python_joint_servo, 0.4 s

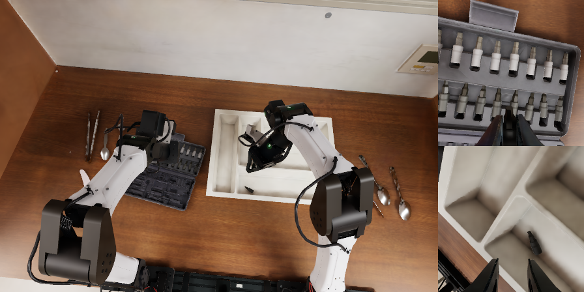R joints 18 125 104 -79 -28 -19, 341 -54 99, -31 40 -87, 48 -72 -50, 23. L joints -4 94 62 -35 7 -6, 369 208 91, 35 -15 -92, 1 -99 16, 11. Camera 58 35 845, 43 3 -90, 10 -99 2
right.servo_j([0.322, 2.185, 1.811, -1.379, -0.483, -0.331])
right.gripper.move(0.023)
left.servo_j([-0.071, 1.641, 1.075, -0.609, 0.118, -0.113])
left.gripper.move(0.011)

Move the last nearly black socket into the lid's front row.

right.servo_j([0.420, 1.999, 1.561, -1.175, -0.234, -0.481])
right.gripper.move(0.022)
left.servo_j([0.061, 1.874, 1.381, -0.915, 0.060, 0.185])
left.gripper.move(0.005)
